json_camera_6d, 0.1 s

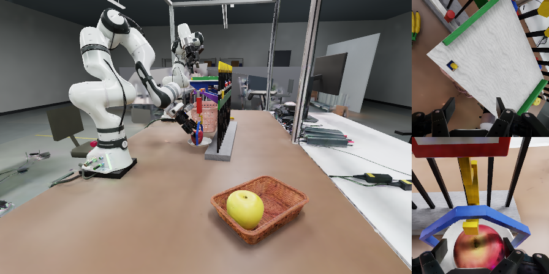R -43 -13 1139, 70 71 9, -20 31 -93, 88. L -75 -474 1351, 26 96 -13, 55 -25 -80, 69. Camera 454, 0 -95 -32
{"right": {"position": [-0.043, -0.013, 1.139], "rotation": [0.687, -0.633, -0.358, -0.195, 0.314, -0.929], "gripper": 0.088}, "left": {"position": [-0.075, -0.474, 1.351], "rotation": [0.795, -0.134, 0.592, 0.551, -0.251, -0.796], "gripper": 0.069}}

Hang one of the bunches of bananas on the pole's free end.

{"right": {"position": [-0.085, -0.047, 1.133], "rotation": [0.692, -0.628, -0.357, -0.193, 0.315, -0.929], "gripper": 0.088}, "left": {"position": [-0.075, -0.474, 1.351], "rotation": [0.795, -0.134, 0.592, 0.551, -0.251, -0.796], "gripper": 0.070}}
